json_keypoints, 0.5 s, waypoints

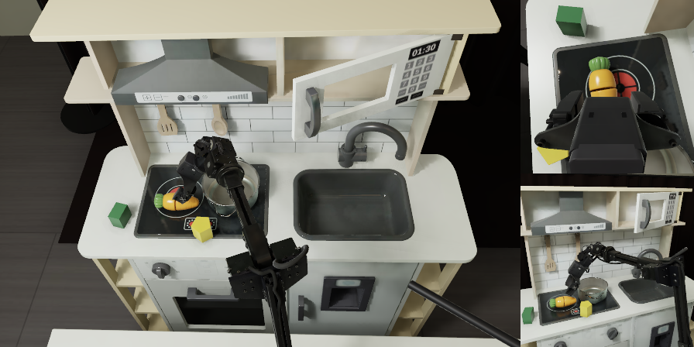R 365 196 74, 10 56 -82, 98 -20 -1, 51. Camera -200 12 830, 61 3 -79, -2 -100 -5
{"arm": {"points": [352.4, 128.8, 173.0, 330.0, 202.9, 74.7, 399.2, 188.9, 73.7]}}

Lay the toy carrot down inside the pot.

{"arm": {"points": [360.1, 139.7, 166.5, 329.4, 212.0, 69.1, 400.4, 207.1, 69.0]}}
